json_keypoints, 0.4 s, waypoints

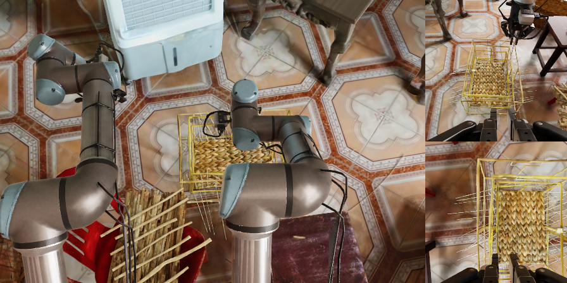R 732 -129 378, 2 0 -100, 100 -1 2, 17. L 813 240 564, -3 -59 -81, -100 0 4, 17. Camera -104 19 1936, 47 -3 -88, -7 -100 0
{"right": {"points": [730.3, -128.9, 497.8, 713.8, -129.1, 377.5, 751.2, -129.3, 378.2]}, "left": {"points": [817.3, 310.5, 660.6, 794.7, 239.8, 564.5, 831.5, 239.7, 563.0]}}

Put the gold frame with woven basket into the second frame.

{"right": {"points": [729.8, -128.8, 506.7, 713.3, -129.1, 386.4, 750.3, -129.2, 387.1]}, "left": {"points": [817.3, 310.7, 660.3, 794.8, 239.8, 564.3, 831.3, 239.8, 562.8]}}
